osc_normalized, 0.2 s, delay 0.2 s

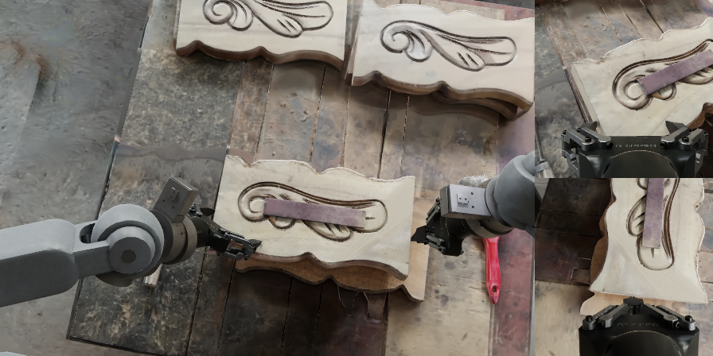R 373 -209 89, -5 33 -94, 99 15 0, 0. L 348 86 69, 36 -41 -84, -44 -86 24, 102. Camera 88 -11 1183, 30 5 -95, 17 -98 0

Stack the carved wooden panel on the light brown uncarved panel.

[-0.028, -0.091, -0.016, 0.001, -0.004, -0.007, 1.00, -0.025, -0.088, -0.018, -0.003, -0.003, 0.006, -1.00]
